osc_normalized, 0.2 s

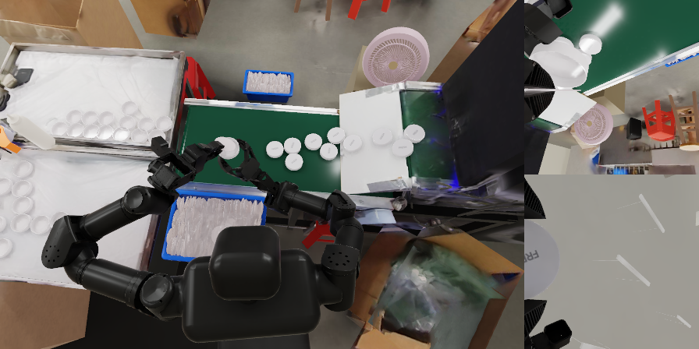R 487 70 292, 51 61 61, -77 64 0, 80. L 458 82 355, 60 -59 -54, 38 -39 84, 1. Camera 0 -44 1245, 36 -1 -93, -7 -100 -2

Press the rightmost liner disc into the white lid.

[0.001, 0.000, 0.006, 0.000, 0.000, 0.000, -0.07, 0.000, 0.000, 0.000, 0.000, 0.000, 0.000, 1.00]
